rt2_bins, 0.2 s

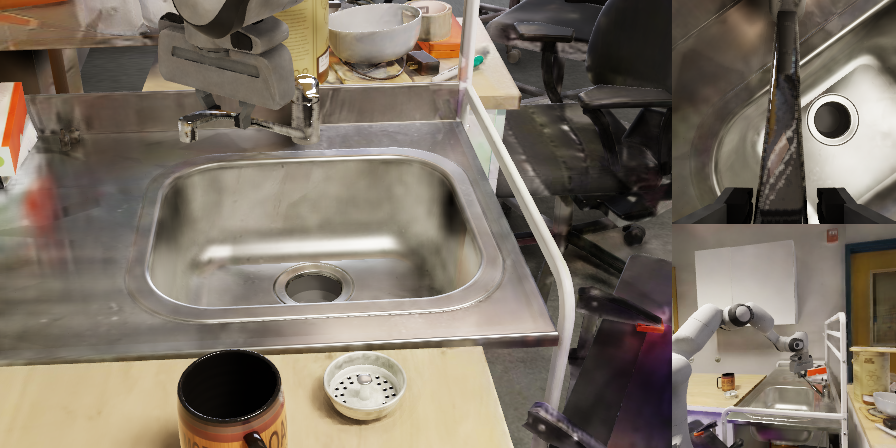R 708 -70 263, -1 0 -100, -100 6 1, 36. Camera 95 757 751, 40 -74 -54, -88 -48 0

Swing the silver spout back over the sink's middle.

0 109 127 129 128 128 155 165
